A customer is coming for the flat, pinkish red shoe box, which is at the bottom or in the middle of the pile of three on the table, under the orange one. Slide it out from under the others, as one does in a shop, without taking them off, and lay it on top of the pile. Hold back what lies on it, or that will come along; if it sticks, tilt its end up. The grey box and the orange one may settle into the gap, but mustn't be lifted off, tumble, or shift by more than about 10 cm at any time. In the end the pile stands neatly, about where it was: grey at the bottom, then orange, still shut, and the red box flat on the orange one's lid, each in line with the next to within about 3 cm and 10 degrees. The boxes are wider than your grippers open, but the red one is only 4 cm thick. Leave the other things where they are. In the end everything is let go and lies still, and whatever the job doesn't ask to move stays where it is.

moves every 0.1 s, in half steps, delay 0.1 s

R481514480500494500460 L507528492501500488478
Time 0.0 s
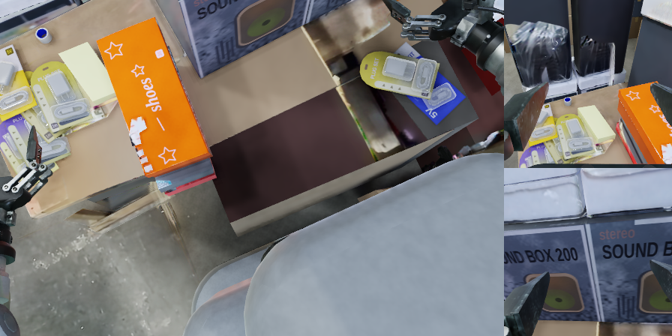C579 R559673362440529575578501562089e627681223 L408668301490527596599498511088e456682153

R464528460502486501460 L516554482504502478478
R472524469499490502460e525464478 L508546486503500484484e517476470
R473528469498492501460e530460482 L506548485501500484495e509470469
R463536456498486499460 L516562482502502478500
R456540450498484499466 L513572477501500473500
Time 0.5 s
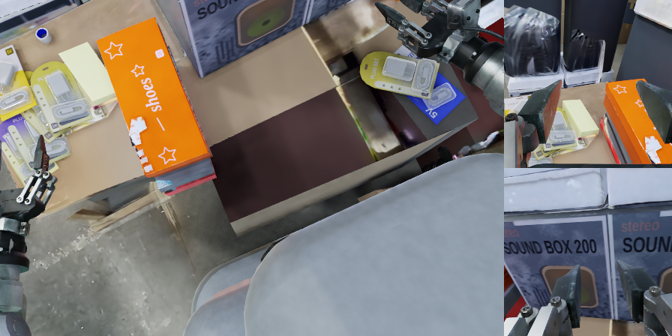C579 R552678354434527570573501568027e631676218 L412678298496525597598484509067e461679149

R456538452500484500481 L513570477501500473500
R454538449499484502500 L515570477504502472500e523488486
R458538452498486501500 L515572477503502474500e520490487
R460538453498486501500 L514576475501500473500
R458538450499484502500 L513572477504500472500
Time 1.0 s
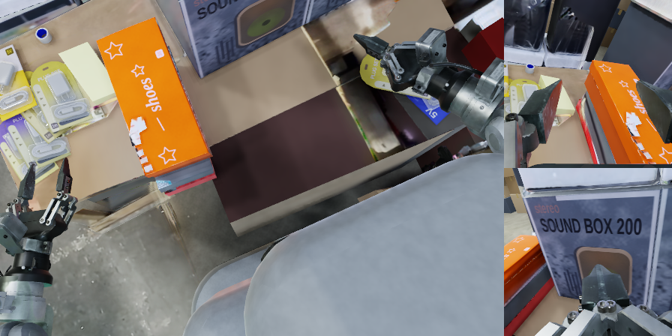C579 R541686342425527560562500578000e632672214 L416694293503521598592461506067e469678146

R460540453499484502500 L513570477503500474500
R458540452499486502500 L515572477503500474500
R456540452498484501500 L517572478503500474500
R456538452497484503500 L515572477501500473500
R459536455499486502500 L516568480503502474500e496502501
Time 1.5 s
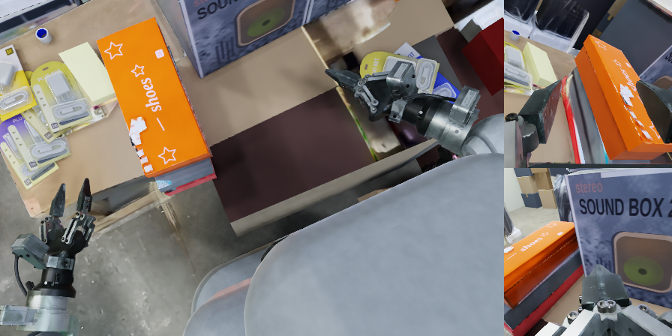C579 R530695330416525549551501586000e632670212 L421711287509516598580440502067e474679147

R456538452499484502500 L520568481503502474500e493504502
R455536454499484502500 L523570479503500476500
R457536456500484500500 L524566482503498474500
R455536456501484502500 L526568483503496474500
R455534456501484502500 L526566483503496476500
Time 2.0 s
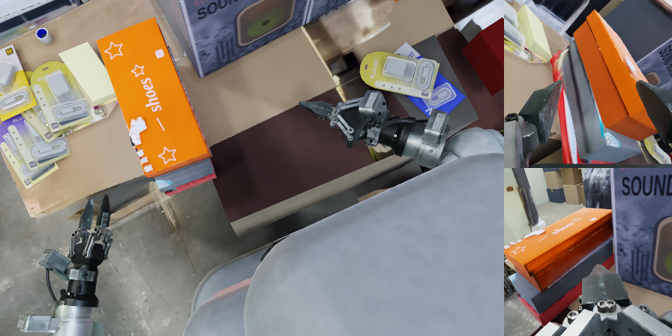C579 R519704318410524537538500592000e633671214 L427727283512509599564423499067e475681148

R455538456499484502500 L532564484503492476500e511506505
R454536457499484502500 L536562485503488476500e516502503
R455538460500486500500 L542564483503488476500
R453538459502484501500 L546558486503488476500
R452538459499484502500 L550554492502486478500e524504505
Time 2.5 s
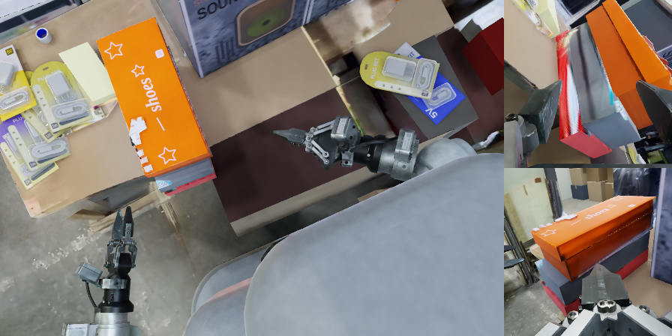C579 R508713307406523524525499597000e631676219 L436742279505503600546411500067e481683151

R454538464499486502500 L552546494504488478500e512500501
R452538465501484502500 L562548493501490475500
R450542465501484502500 L561544497503488476500
R453542470499486502500 L563538499502488478500e519504507
R450544471499484502500 L559536505502488478500e507502504
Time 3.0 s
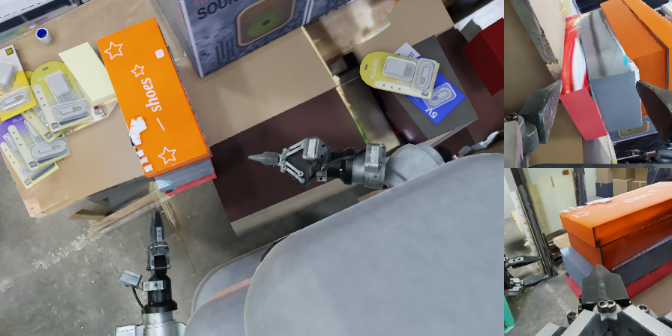C579 R496723298403522511511499599000e627683225 L449752278493499600527404501067e489684154

R453542476501486502500 L564532508502490478500
R458536479501488502500 L557528510504490480500
R470528483500490500500 L538520507502492486500e494508507
R474522488500492500500 L526514510501494490500e477506500
R478518489499494502500 L531510515501498490500
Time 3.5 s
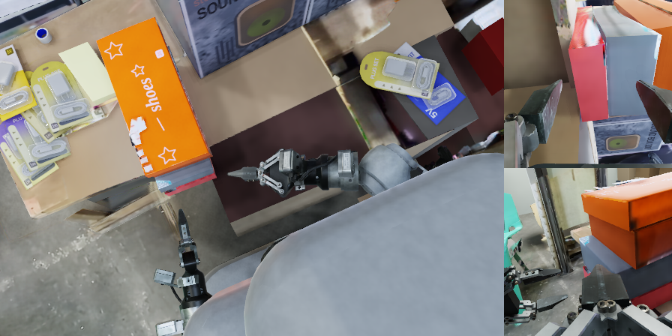C579 R487732292402521500500498600000e621690231 L461758280483499599511401501067e491685156

R480516490499494502500 L526506518501496488500
R483514493 L517506513501494490500e484506504
R487512496500496500500 L514504510502496494500e469506499
R489510495 L520504510501500496500
R489510495502496501500 L516504509502498494500
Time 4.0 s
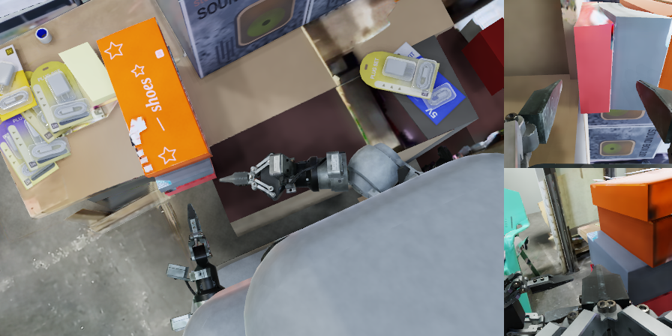C579 R483736290402520496496498600000e618692233 L466759283479499598503400500067e488687156

R487510494 L512504508500496494500e478506504
R488508497 L510504509500496494500e465506500
R492504498 L512500508
L507498506
hold
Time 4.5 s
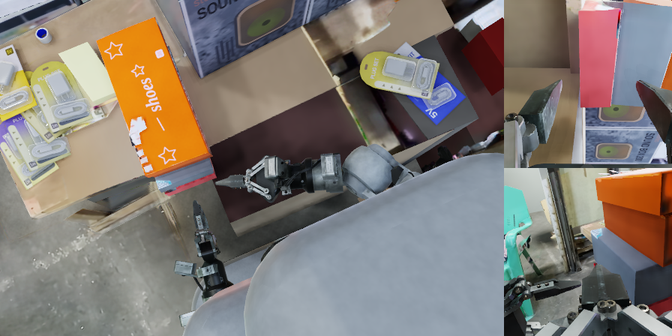C579 R481737289402520495494498600000e616694234 L469760284477500597499400499067e485688157

hold
R489502501 L498500520
R480504503 L497500539
R468506501 L490498547e468522524
R462510503 L487498546e458520523
R458510502 L491498539
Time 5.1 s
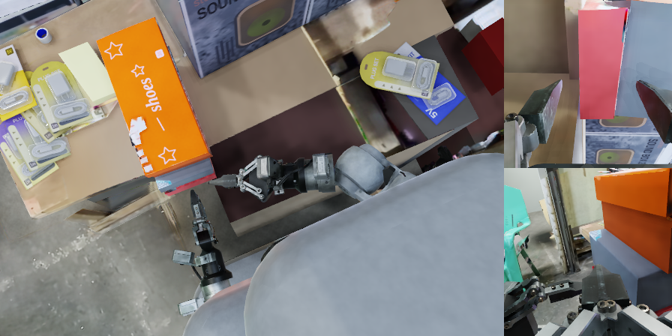C579 R476738289402520495494497600000e613696235 L467760291476500597499400500067e482691160

R460510503e478516527 L494498529
R460510503e481514530 L491500524
R460512503 L489500530e469514520
R460512507 L486500533e462514522
R460510509 L488500534
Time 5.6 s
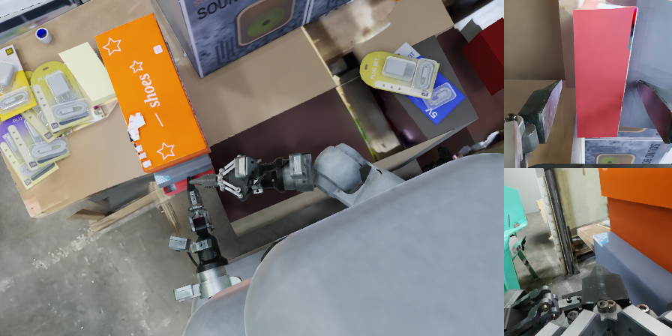C579 R466741290402520495494497600000e607699240 L465760298477500597499400499067e476693164

R463512514e479512538 L487500532
R466512515e485510544 L485500529
R481510509 L489500522
R488510511 L493500510500500500487e476506510
R489508516 L497500503500500500487e473502507
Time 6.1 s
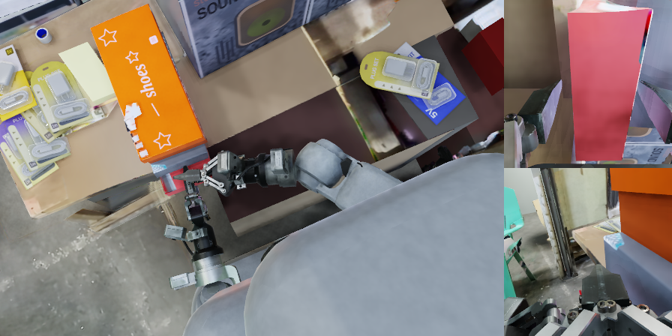C579 R459743293402520495494497600000e602702246 L463760303477499597499400499066e473696167

R487506515e496502534 L498502501500500500490
R488504513e500502535 L498504501500500500495
R496508507 L496504501
R495506509 L496506501498500499460
R495506511 L498506499498500499460e482500503
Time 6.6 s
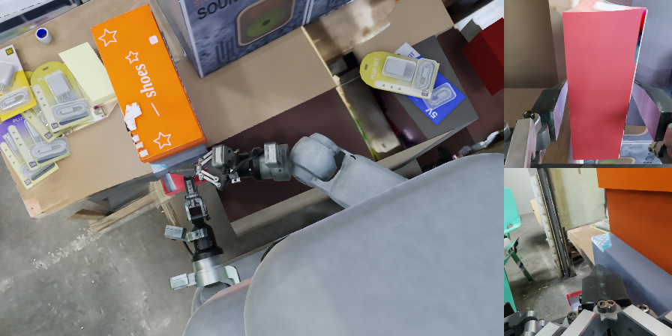C579 R456745296402520495494498600000e601703252 L463759303478498598499400498052e470696168

R492504512e499500527 L496506499498498499460e480500505
R494502507e502500521 L500498500500500500465
R500502506 L500498500500500500465
R502500507 L500498500500500500465
R502500507
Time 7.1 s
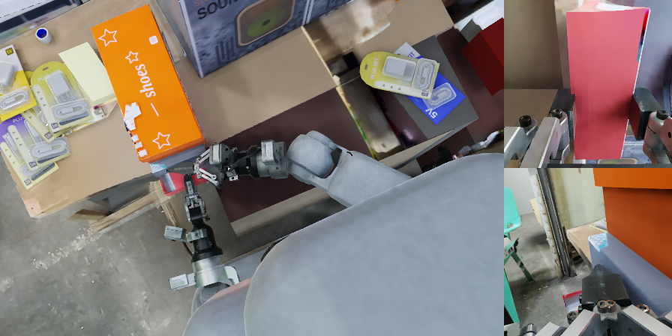C579 R455745297402520494494498600000e600703255 L463760303478499597499400499037e468696168

R502500507
R502500507
R503500505
R501500504
R501500504
R501500504
R501500504
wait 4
R499500504 L500494500
R498500508 L500488500
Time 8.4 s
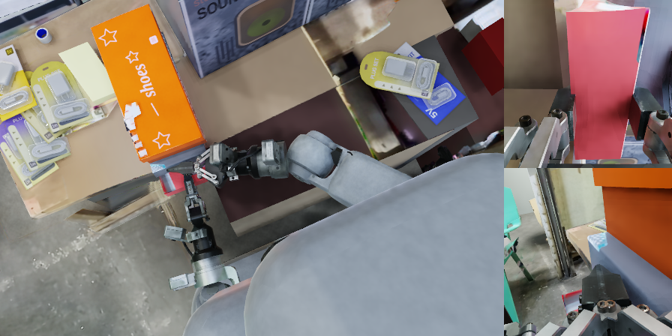C579 R455745297402520494494498600000e600703255 L463760303478500597499400499037e467695168

R497502510 L501484498
R496504513 L504480495
R498506514e502498523 L507484490
R498508514e503498526 L511486484
R501510511 L514490481
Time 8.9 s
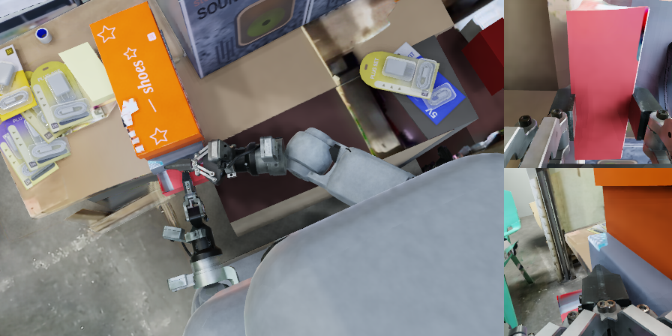C579 R454744298402519494494498600000e600703257 L462759302477501597499400501037e466694166

R502510509 L516490480e492494491
R502508507 L519490478e492494491
R503508505 L521490479
R500500500 L500500500500500500490
L500500500
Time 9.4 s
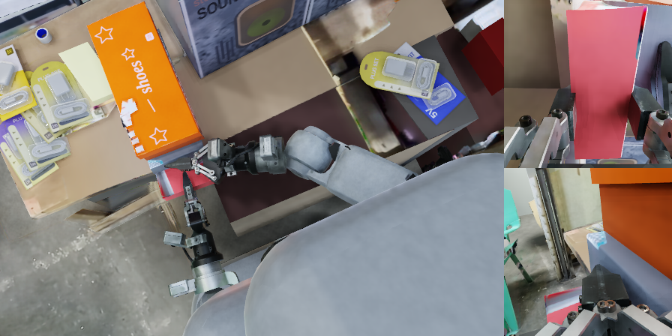C579 R454744299402519494494498600000e601703259 L463759299476501597499400501036e465694165

L497498512
L497498510
L498498508
R499500496 L498498506
R499500496 L498498506
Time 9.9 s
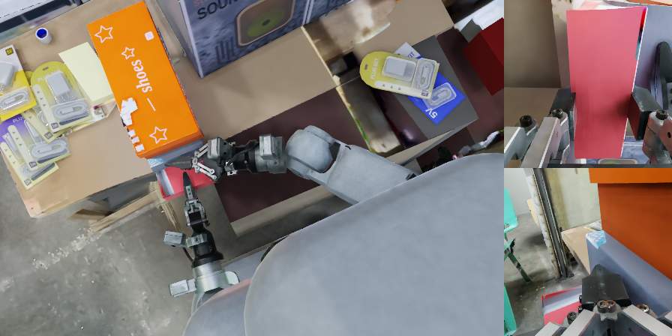C579 R454745300402520495495498600000e601703259 L463759300476502597499400501036e465694165

R499498496499498502500 L499498502504502501490
R499498496 L501496498506502502490
R499498496 L504494495
R499498496 L506492493
R499496496 L510492488
R501496496e507496512 L511490484
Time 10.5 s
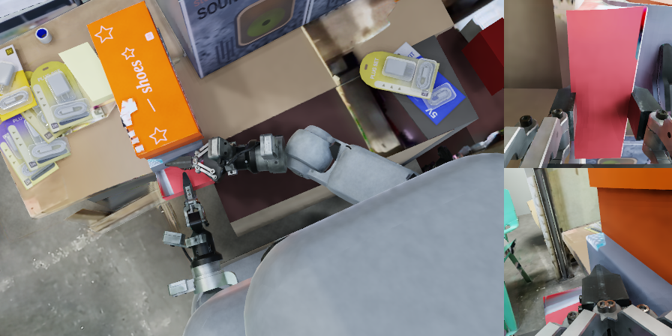C579 R454744300402519495494498600000e601703259 L462759300477500597499400500036e465694166

R501496498e508496515 L513490483
R499496502 L513490485
R500496506 L515490484e492494491
R500496508 L516490482e492494491
R501496511 L520492483
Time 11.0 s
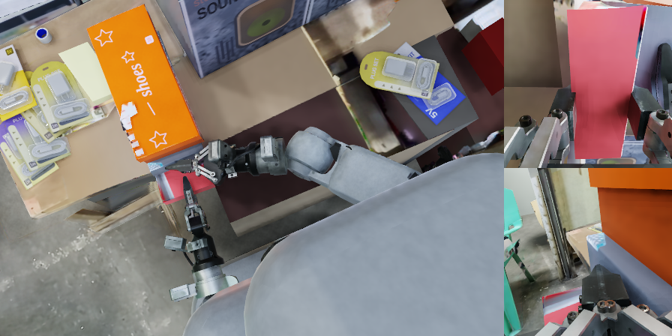C579 R454744298402519493493498600000e602702260 L463759297476500597499400500036e465693164

R500496513 L520492483
R500498513 L522492481
R500498513 L523492479
R500500500500500500500 L500500500500500500490
R500500500 L500500500
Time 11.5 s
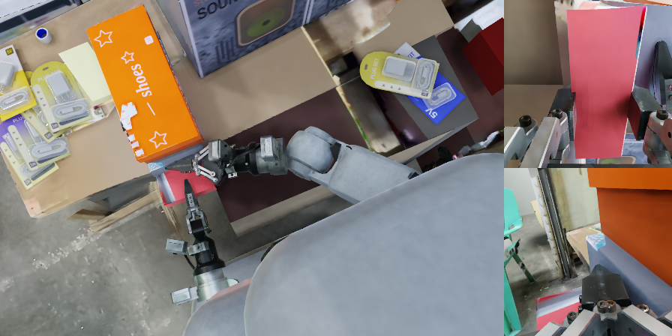C579 R454744298402519493493498600000e602702260 L463759295476500597499400500036e465693164

hold
hold
hold
R499496502 L502494499504502501490
R499494502501502498500 L502492499506504500490
R499492504 L503488497506504500490
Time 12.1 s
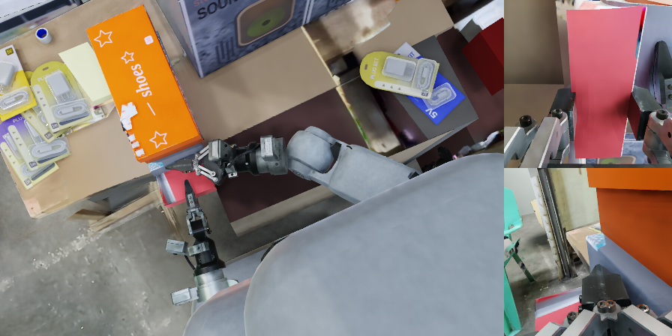C579 R454744298402520493493498600000e602702260 L463759295476500597499400500036e465693164

R499486504 L506484495508502502490
R497486503 L510482495508502502490
R497486503 L512482493508502502490
R498486506 L513482491508502502490
R498486506 L515482490506502502490
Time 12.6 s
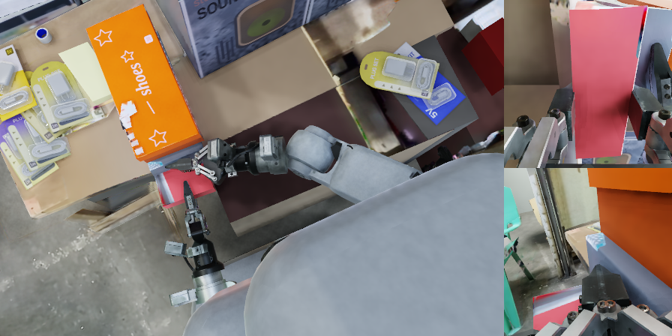C579 R454743298402521494493498600000e603702260 L463758295477497597500400497038e465693164

R498488506 L516486488
R498490506 L517488486
R500492506 L517490486
R500492506 L518490487
R500492506 L518492487
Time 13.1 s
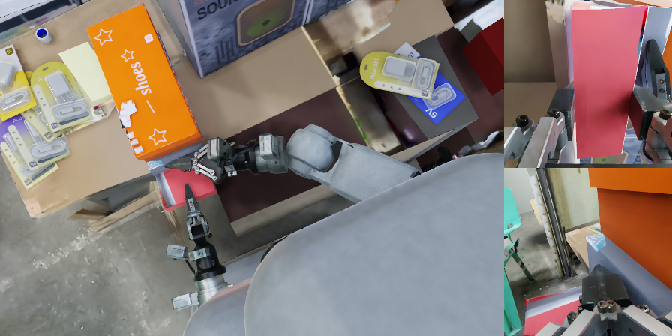C579 R454742299402521494493498600000e603702260 L464757293477496597500400496039e465692163

R501494504 L518492487
L518492487
L519492485
L519492485
L521494485
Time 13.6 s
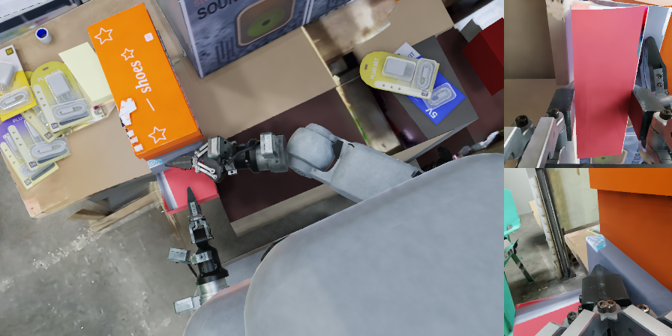C579 R455741299402520494494498600000e603702260 L465756291477495597501400495039e466692162

L521494485
R502502501 L521494483
Re506496508 L521494483e495496496
Re506496508 L521496483e495496496
L519496485
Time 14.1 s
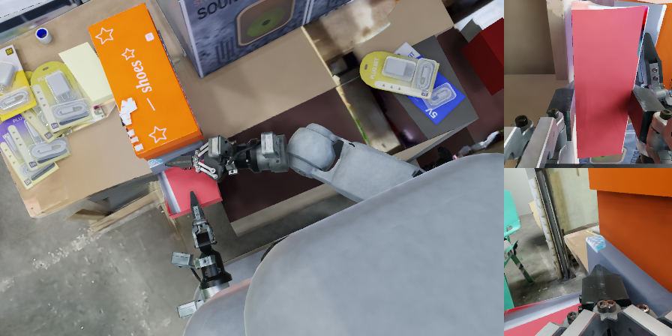C579 R455741299402520494494498600000e604701261 L467756289476495597501400495039e466691161

R500500500 L519496485
L518496487
L515496490
L515496490
L515496490
L515496492
L515496492
L515496492
L515496492
L515496492
L515496492
L515496492
L515496492
L515496492
R502500501 L516496488
L517496484
L520496481
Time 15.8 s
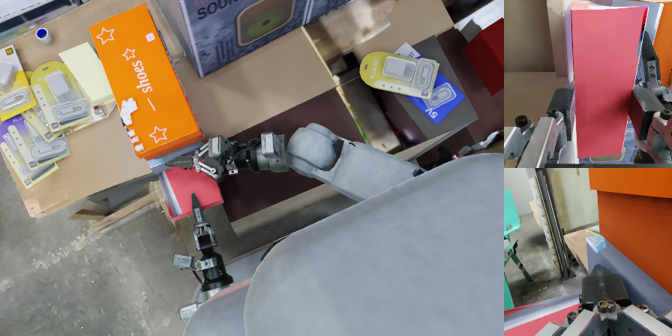C579 R455741299402520494494498600000e604701261 L468756288476495597501400495039e466691161

L521498479
L521498479
R502498501 L521498479
L521498477
R502496501 L521498477
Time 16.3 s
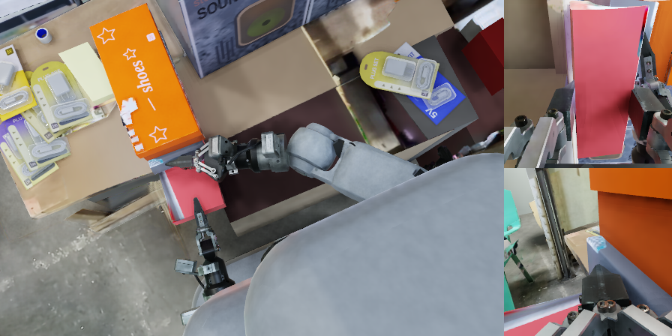C579 R455741299402520494494498600000e604701261 L469756285477494597501400495039e467690159

R502496501 L521500477
R502496501 L521500477
R504496501 L521500477
R504496501 L521500477
R504496501 L523500478
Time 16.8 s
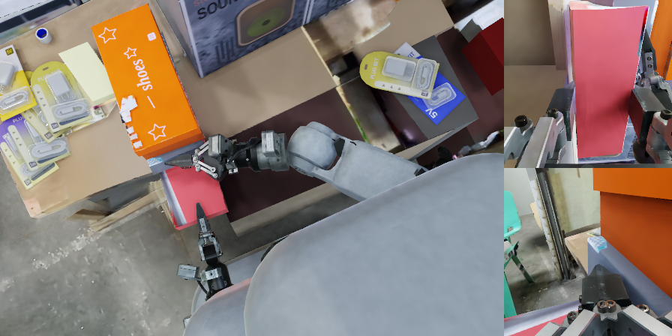C579 R455739299402520494493498600000e605701262 L471755282476494597501400494039e467689158

R504496501 L524500476
R504496501 L524500474
R504498499 L522502473
R504500499 L522502473
R504502499 L522500475
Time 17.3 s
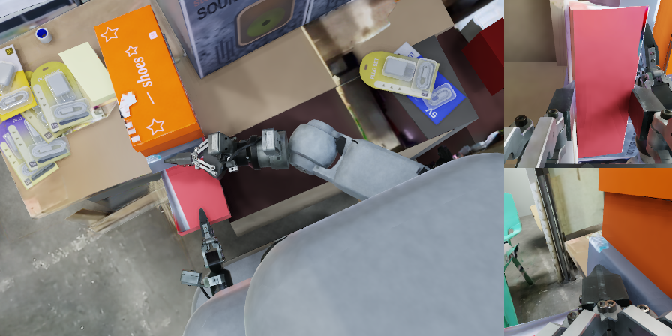C579 R455736300402519494494498600000e605701262 L472755279476494597501400494040e468688157

R504502499 L524500474
R505502497 L524500474
R505504497 L524500474
R505508497 L523500471
R507514498 L525502470
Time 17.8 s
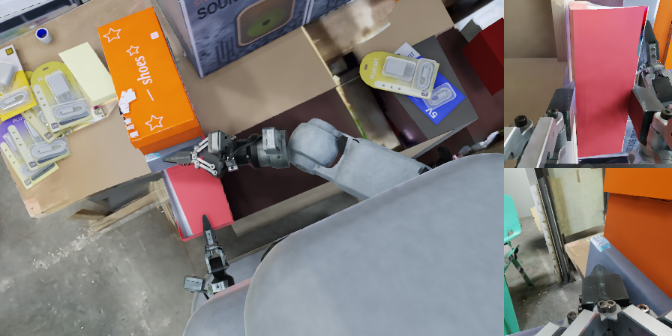C579 R455734300402519494494498600000e606701262 L474755276476494597501400494040e469687155

R507518498 L525502470
R507522496 L526502468
R503520497 L522500469
R503526497 L526500462
R502528494 L527498458
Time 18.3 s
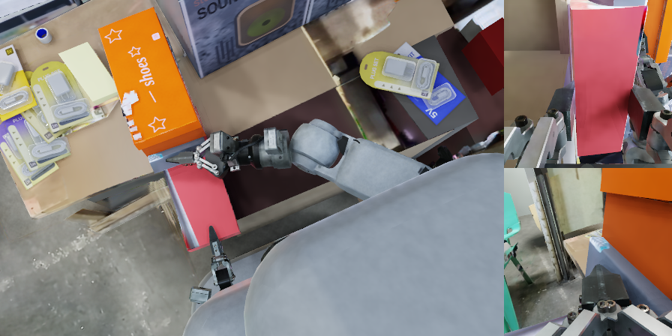C579 R456737300402519495494498600000e606701262 L478756270477494597501400494039e471685153

R501532496 L534500447e527480479
R500500500500500500500 L500500500500500500490
R500500500 L500500500500500500490
L494494507
R498502491 L499490502
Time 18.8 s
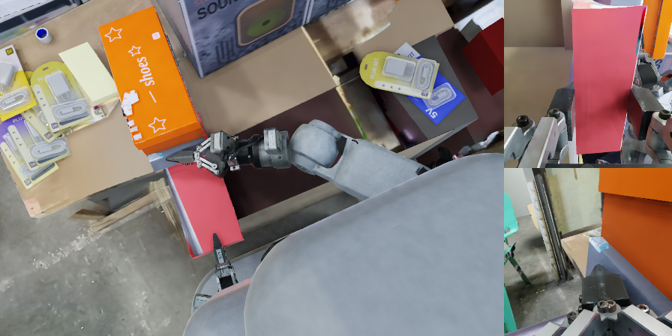C579 R456739301402519495495497600000e605701262 L479757267477496597500400496038e473684152

R498502491 L499490502
R498502491 L500490500
R501504490 L501490496
R501504490498496499500 L504488495504502501490
R501508490 L507490490
R502510492 L511492484
R503510490 L514494481
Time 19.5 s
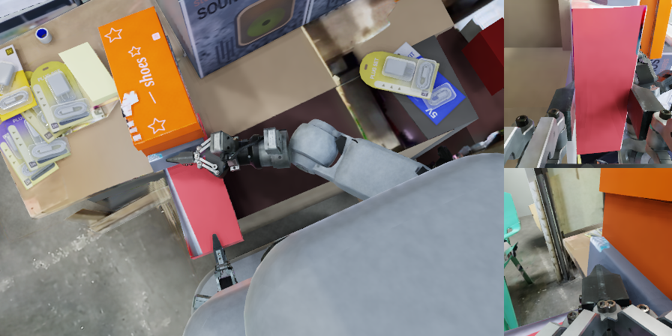C579 R456739301402519494494498600000e605701262 L479756266477495597501400495039e474684152

R503510488 L514496479
R503512490 L514496479
R504514493 L517498478
R504516493 L517498476
R504518495 L517500476
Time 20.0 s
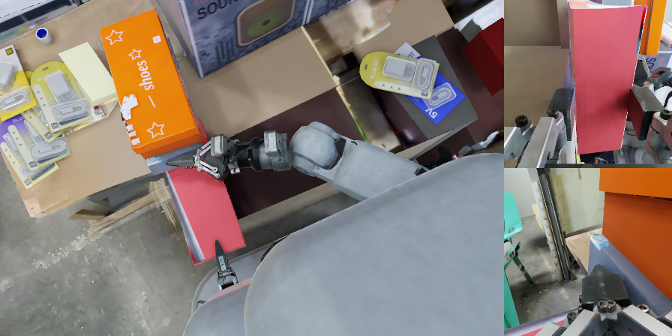C579 R456740299402518493493498600000e605701262 L481756263477494597501400494039e475683151

R503516497 L517500476
R505516497 L518500474
R505516497 L520500473
R505516497 L520500473
R505516497 L520500473
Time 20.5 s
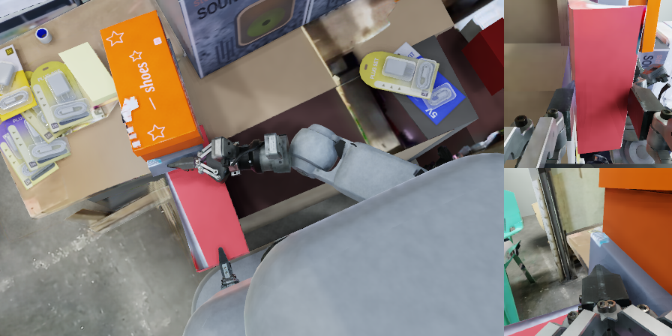C579 R456741299402518493493498600000e605701261 L483756259477493597501400493039e476682150

R505516497 L520502473
R503514497 L520502473
R503514497 L521502471
R502512499 L519502470
R502512499 L519502472
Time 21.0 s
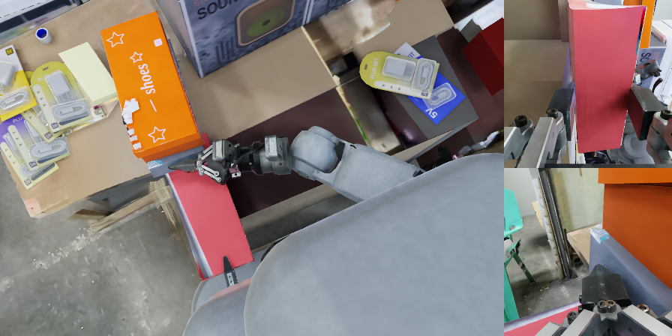C579 R456743298402519493493498600000e604701261 L485756254477493597501400493040e477681149

R502510499 L517502471497502497490e514486487
R502510499 L517502471e514484487
R502510499 L517502471
R503510497 L516502473
R503508497 L517504470
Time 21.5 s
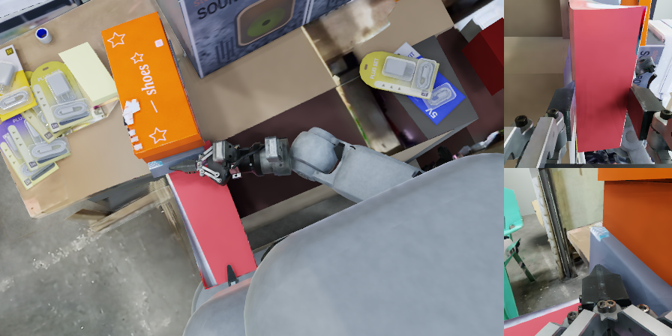C579 R456744298402519493493498600000e604701261 L487755250477494597501400494039e480679147

R503508497 L517504470
R502506499 L517502470
R502504499 L515502471
R510502493 L515500471
R518500489 L515502471
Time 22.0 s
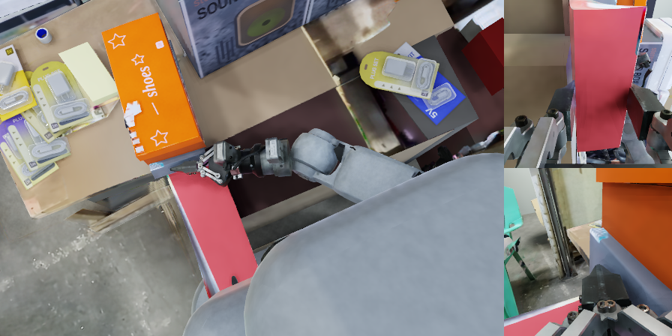C579 R457745298402519494493498600000e605701261 L489756244477494597500400494039e481678146

R540498491501498498500 L519502464
R557494498501496496500 L520502460
R569490507502494492500 L521502458
R569484512500492492500 L521500458e519486491
R565482513500490492500 L519500462e524484490
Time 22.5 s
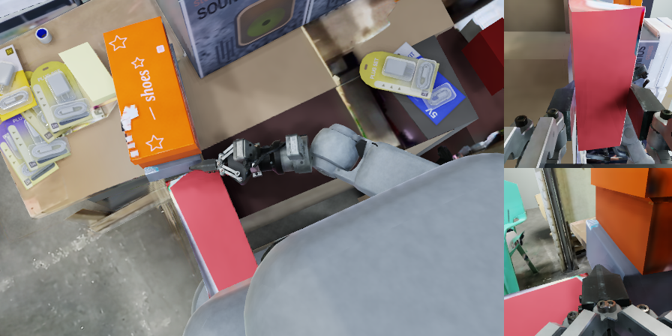C579 R469743298403522491490498600000e614696261 L493756237477494597500400494039e483676145

R561480518501490490500 L508486473
R560474522503490490500 L495468480e486466471
R561468526503490490500 L498456487e474462467
R541480518502494492500 L506470495
R538478521504494495500e522480511 L504458495
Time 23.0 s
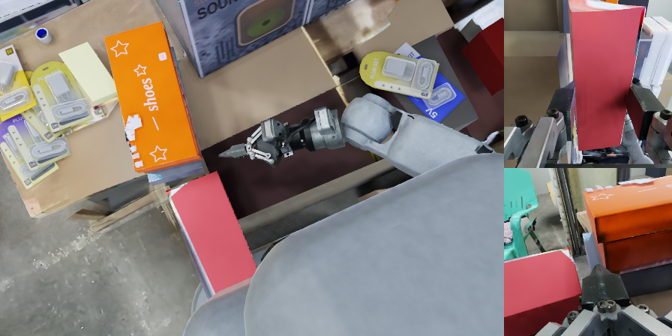C579 R484737304406530484483498598000e625688268 L493750232477495597500400494039e484670140

R546470522500492494500e525476515 L500440492
R551468533502494492500 L503430490
R530482517504496495500 L501428496
R510494503 L501430498e501434469
R502502494 L501436498e508438473
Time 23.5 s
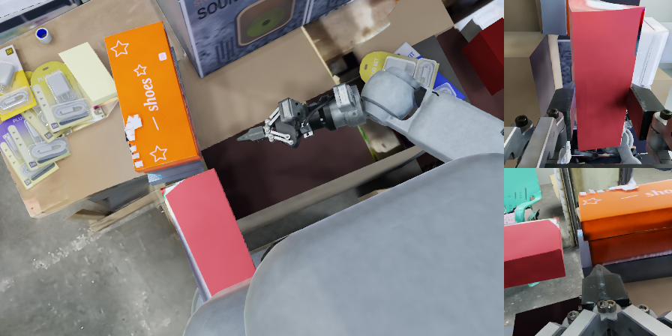C579 R492731310408534481479497598000e631683271 L493735231478495597500400495039e481659134

R502502494 L495460496
R502502494 L497468497
R502502494 L501470498
R501502496 L503470497e508464488
L501476498e511468491
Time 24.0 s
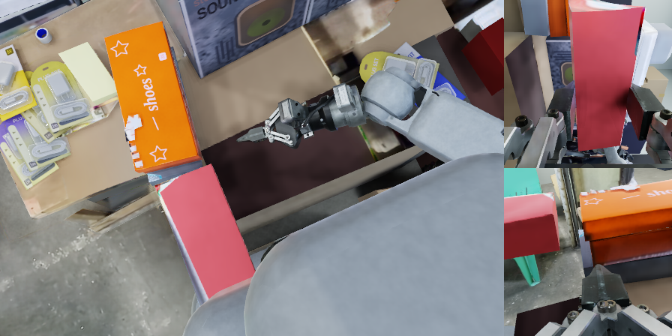C579 R492731309408534480478497598000e631683271 L493725231478494597500400494039e481649130

L499482498
L501484498
L503484497
L501486496
L501486498
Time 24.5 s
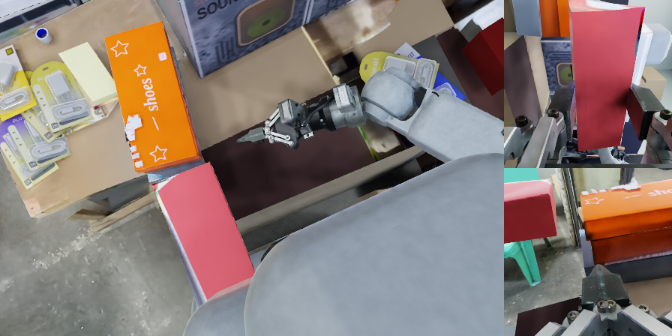C579 R492732309408535480478497598000e631683271 L492720231477494597500400494039e482645128

L502490499e509482496
L502496499e511486497
hold
hold
hold
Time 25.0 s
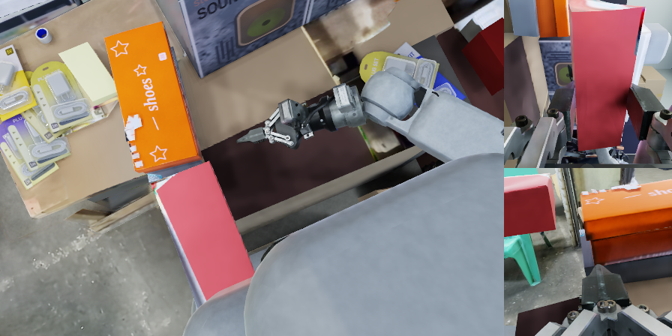C579 R492732309408535480478497598000e631683271 L492719231478495597500400494039e483643128

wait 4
L497494510506500502490
L493490519512500503490
L483492537515500504490
L475498549512500503490
L466498559507500504490
L461496562
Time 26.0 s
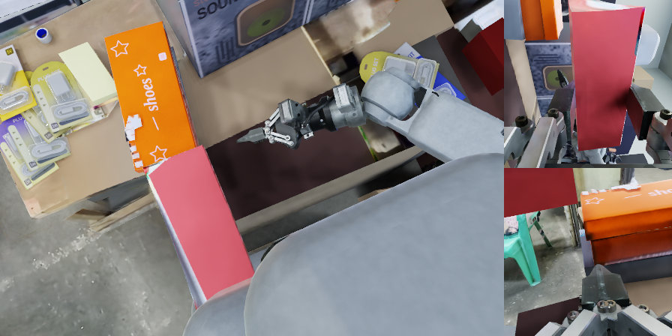C579 R492732309408535480478497598000e631683271 L489718239478486597502401487039e482649130

L465494550
L465494550502502501490
L460498557500504500490
L456494558
L458492559502504501490
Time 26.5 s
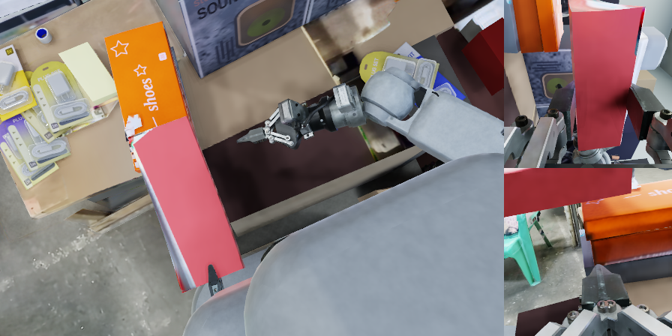C579 R492732309408535480478497598000e631683271 L480718252479487597502401487039e477654131

L459494561
L460492559504504501490e492526512
L463494562e496530515
L462496566501502502490
L465494563
